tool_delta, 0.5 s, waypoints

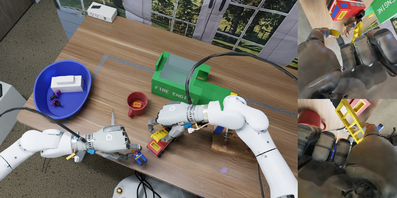R 36 872 301, -22 95 -20, 74 2 -68, 30, tips -57 -142 233, -54 -182 235, -23 -142 136, -2 -144 133, 17 -151 126. L -51 902 246, 51 86 10, 74 -49 46, 16, tips -75 151 216, -76 177 219, -45 148 126, -24 150 123, -4 157 116. Camera 1034, 0 89 46, 100 0 0

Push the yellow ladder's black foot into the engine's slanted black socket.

R511501508499502500470 L500500500500500500484t500500500l500500500
